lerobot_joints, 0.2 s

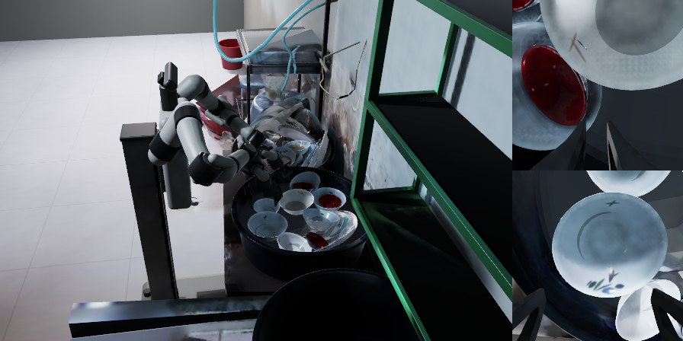R joints -55 72 -76 -141 -8 57 -57, 305 -171 253, 1 0 -100, 100 4 1, 89. L joints -30 40 -59 -120 -1 66 -18, 444 70 178, 45 -15 -88, -87 -31 -39, 17. Camera 99 -1529 1352, 11 82 -56, 99 -13 0
{"right_j1.pos": -54.6, "right_j2.pos": 72.2, "right_j3.pos": -75.5, "right_j4.pos": -141.4, "right_j5.pos": -7.5, "right_j6.pos": 57.3, "right_j7.pos": -57.4, "right_grip.pos": 99, "left_j1.pos": -30.3, "left_j2.pos": 40.4, "left_j3.pos": -58.6, "left_j4.pos": -120.2, "left_j5.pos": -1.0, "left_j6.pos": 65.6, "left_j7.pos": -17.8, "left_grip.pos": 19}

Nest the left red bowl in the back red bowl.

{"right_j1.pos": -54.6, "right_j2.pos": 72.2, "right_j3.pos": -75.5, "right_j4.pos": -141.4, "right_j5.pos": -7.5, "right_j6.pos": 57.3, "right_j7.pos": -57.4, "right_grip.pos": 99, "left_j1.pos": -29.9, "left_j2.pos": 39.8, "left_j3.pos": -58.1, "left_j4.pos": -119.6, "left_j5.pos": -1.3, "left_j6.pos": 64.8, "left_j7.pos": -17.3, "left_grip.pos": 20}
